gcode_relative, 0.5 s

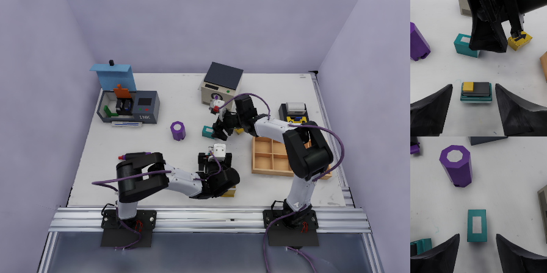R 361 -26 66, 25 81 -54, 96 -30 -1, 62. L 241 -18 63, 97 0 -24, 0 -100 -1, 71. Camera -150 10 957, 47 1 -88, 0 -100 -1

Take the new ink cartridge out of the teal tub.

T2 G91 G1 X1.2 Y0.3 Z-0.9 A0.1 B-0.1 C-0.2 S71.6
